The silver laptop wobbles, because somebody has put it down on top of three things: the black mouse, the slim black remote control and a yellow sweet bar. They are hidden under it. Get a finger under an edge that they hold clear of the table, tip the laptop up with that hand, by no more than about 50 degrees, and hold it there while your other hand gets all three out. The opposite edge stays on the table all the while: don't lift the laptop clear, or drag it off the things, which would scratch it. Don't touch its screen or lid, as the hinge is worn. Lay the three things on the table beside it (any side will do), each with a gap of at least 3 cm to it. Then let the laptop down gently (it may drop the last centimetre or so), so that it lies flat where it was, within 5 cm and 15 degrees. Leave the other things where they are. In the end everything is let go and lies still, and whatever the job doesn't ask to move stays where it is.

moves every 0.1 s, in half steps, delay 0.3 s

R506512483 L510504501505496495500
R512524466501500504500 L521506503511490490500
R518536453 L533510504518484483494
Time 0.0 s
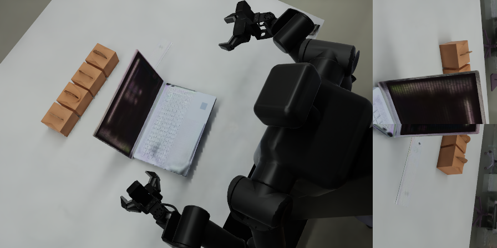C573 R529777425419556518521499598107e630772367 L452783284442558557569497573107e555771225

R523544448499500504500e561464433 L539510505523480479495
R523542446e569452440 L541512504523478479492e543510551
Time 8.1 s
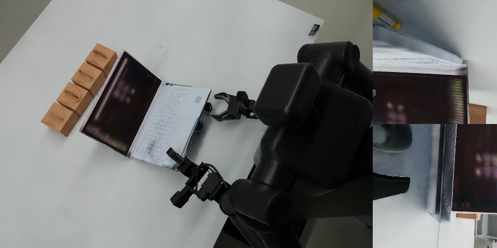C573 R524825369409536522524500597079e647762356 L486801313443554562446419521063e574758216

R480506503
R482506502e485510522
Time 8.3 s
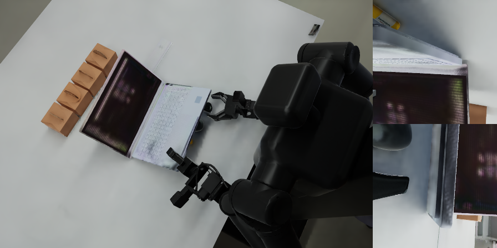C573 R521827370409536522523499597079e645763358 L486801313443554562446419521063e574758216

R484504502e485510524
R486504502
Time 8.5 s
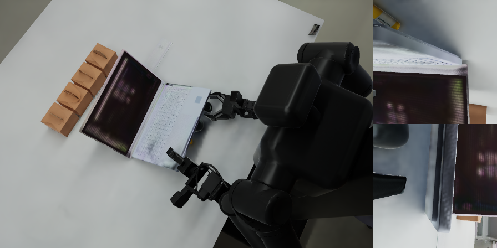C573 R518827370409536522523499597079e643765358 L486801313443554562446419521063e574758216

R488506502
R488506502
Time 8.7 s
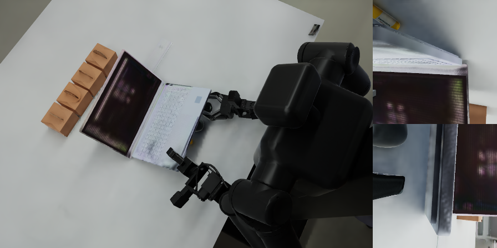C573 R517828371409536522524500597079e642766360 L486801313443554562446419521063e574758216

R488504502
R494502501e494504515
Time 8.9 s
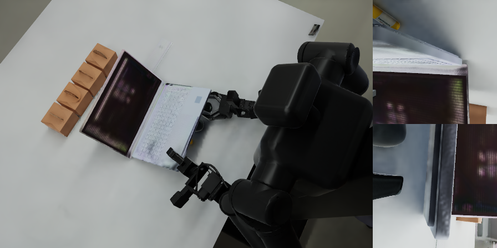C573 R516828371409536522523500597079e641767361 L486801313443554562446419521063e574758216

R496502499498500500460e496502517
R498502498500500500460
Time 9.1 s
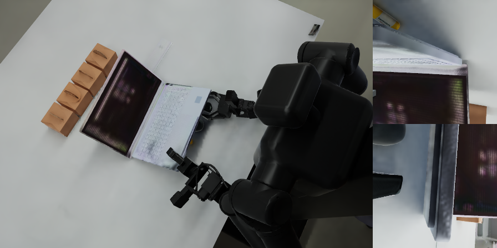C573 R515829371409536522523499597079e640767361 L486801313443554562446419521063e574758216

R498500498500500500460
R500500500500500500460
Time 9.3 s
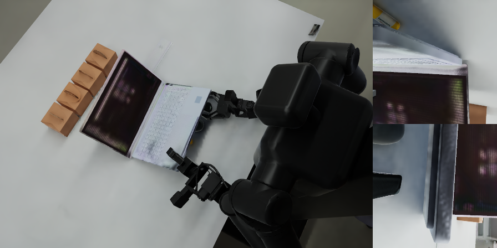C573 R514829371409536522524500597074e639767362 L486801313443554562446419521063e574758216

R500500500500500500460
R500500500500500500460
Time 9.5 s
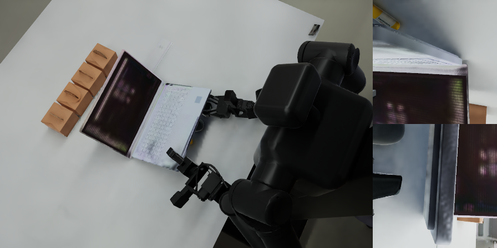C573 R514829371409536522524500597046e639768363 L486801313443554562446419521063e574758216

R504482514500500500460
R508464527
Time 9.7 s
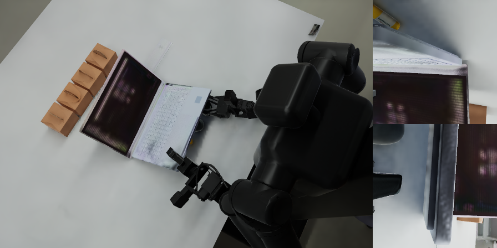C573 R514829371409536522524500597043e639768363 L486801313443554562446419521063e574758216

R515466548
R520482558
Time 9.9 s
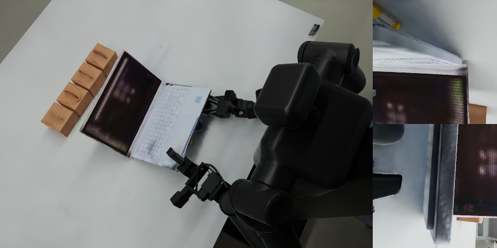C573 R514829371409536522524500597043e639768363 L486801313443554562446419521063e574758216

R523494565
R521494568
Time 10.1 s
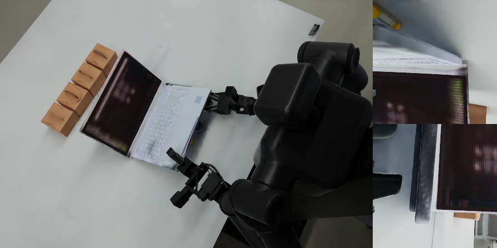C573 R515825375409536522524500597043e641766366 L486801313443554562446419521063e574758216

R521496568
R521496564
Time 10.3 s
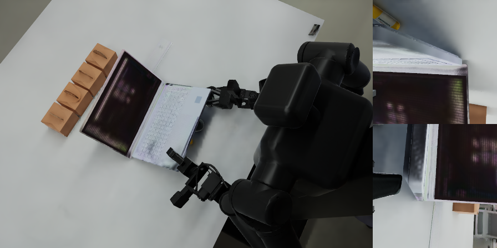C573 R517824381409536522524500597043e643764368 L486801313443554562446419521063e574758216

R516498540
R513502533e504496499
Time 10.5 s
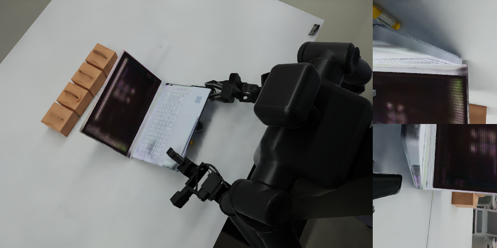C573 R518823388409536522524501597043e644763371 L486801313443554562446419521063e574758216

R512506531e502498498
R511506535
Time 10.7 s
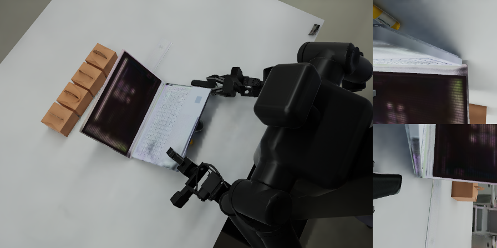C573 R520823393409536522524500597043e645762374 L486801313443554562446419521063e574758216

R509506525
R506508515
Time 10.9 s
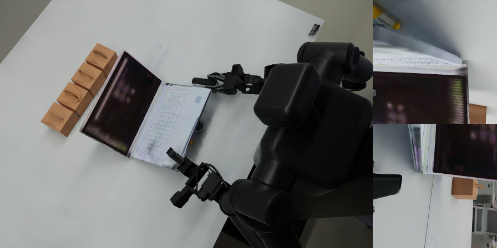C573 R521823396409536522523500597043e645761374 L486801313443554562446419521063e574758216

R501510510
R499512506
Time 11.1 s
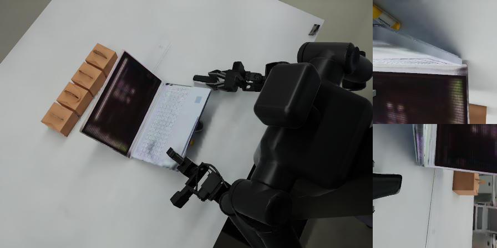C573 R522824399409536522524500597043e645761374 L486801313443554562446419521063e574758216

R499510504
R501508504
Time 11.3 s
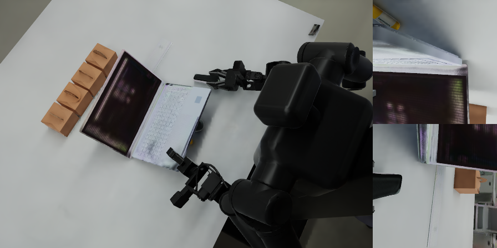C573 R523825401410537522524500597043e645761375 L486801313443554562446419521063e574758216

R501508504
R500508502
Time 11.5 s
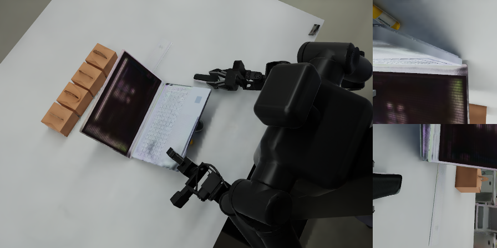C573 R523827401410537522524500597043e645762375 L486801313443554562446419521063e574758216

R498504500500500500528
R498500500500500502528
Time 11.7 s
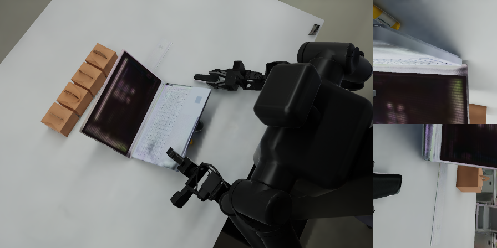C573 R523828402410537522524500597043e644762375 L486801313443554562446419521063e574758216

R498500500500500502525
R500502500500500500508
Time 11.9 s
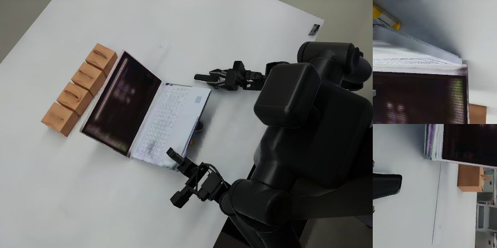C573 R523828402410537522524500597044e644762374 L486801313443554562446419521063e574758216

hold
hold
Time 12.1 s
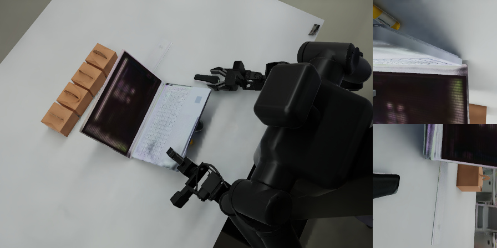C573 R523828402409536522524500597065e644762374 L486801313443554562446419521063e574758216

hold
R500476498
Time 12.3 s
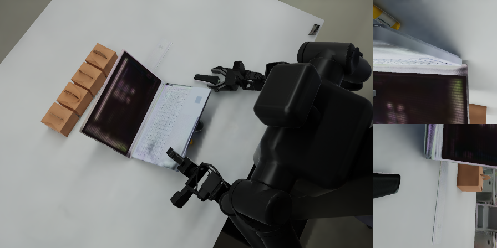C573 R523829402409536522524500597069e644762374 L486801313443554562446419521063e574758216

R499454496
R500460474500498500500
R501478449500496498500
R501494433497494496507
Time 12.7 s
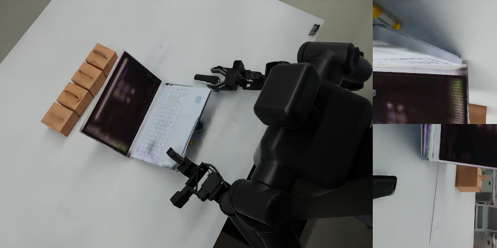C573 R523825402409536522524500597069e645762375 L486801313443554562446419521063e574758216

R501500431498494498507
R501504431500494498508
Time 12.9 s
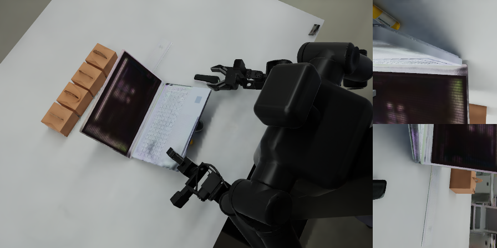C573 R522822399409536522523500597069e647760375 L486801313443554562446419521063e574758216

R500506429500496498505
R500504429498496498506e504502467
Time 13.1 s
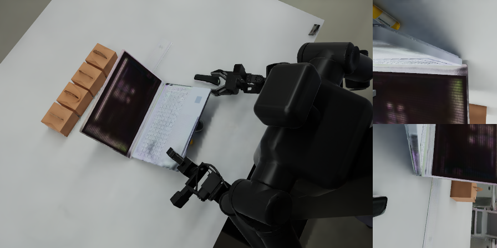C573 R522821392409537520521500598073e648759374 L486801313443554562446419521063e574758216

R500506429497494496500
R501504431497494496506
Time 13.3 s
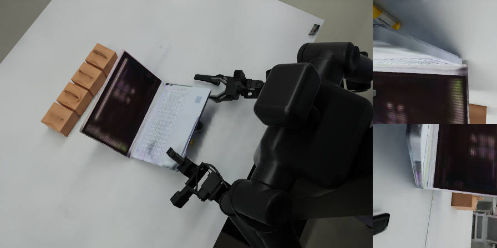C573 R522821386409537518519499598077e648760372 L486801313443554562446419521063e574758216

R501504431
R500504429498496498506
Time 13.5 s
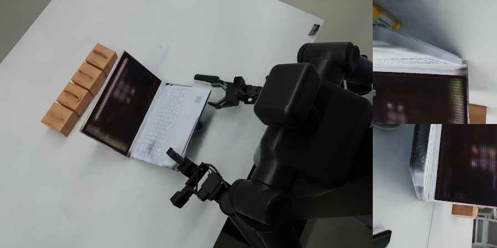C573 R522821379409538516517499599080e648760369 L486801313443554562446419521063e574758216

R500506429497494496500
R502502459
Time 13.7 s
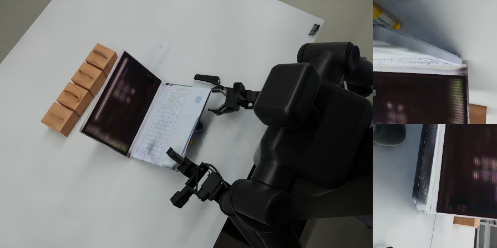C573 R522822372409538514515499599083e648760367 L486801313443554562446419521063e574758216

R501502464
R501504462500498498500
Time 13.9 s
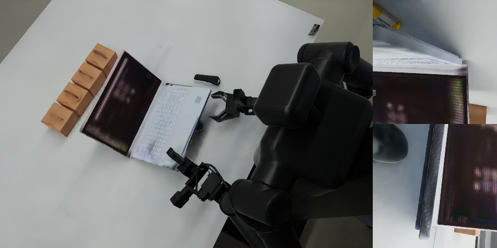C573 R521822365409539513514499599086e648761364 L486801313443554562446419521063e574758216

R502504457
R502502473
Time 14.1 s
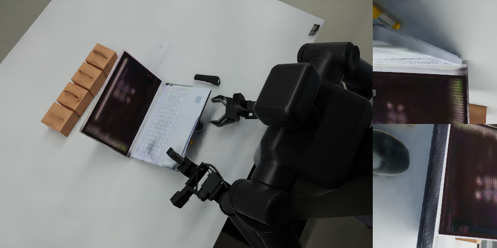C573 R521822361409540512512500599088e648761363 L486801313443554562446419521063e574758216

R501502478498498500506
R501504480500498498506
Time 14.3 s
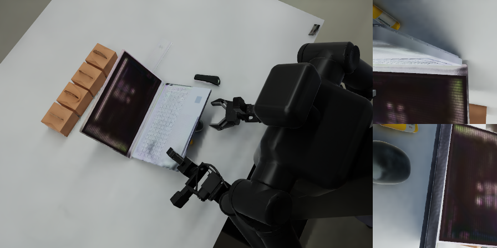C573 R521822357409540511512500599088e648761362 L486801313443554562446419521063e574758216

R502504482500498498505
R500502486
